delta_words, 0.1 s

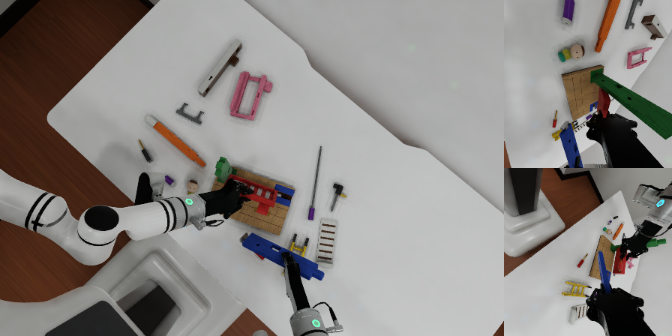R 73 729 -103, -15 76 63, -6 -64 76, 12. L -11 745 35, 67 71 20, 29 -50 81, 14. Camera 843, 0 99 13, 100 0 0

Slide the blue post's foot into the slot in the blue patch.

R right 3 up 8 away 17 tipaway 2 ccw 5 tipright 8 close 12 L right 0 tipaway 0 close 14
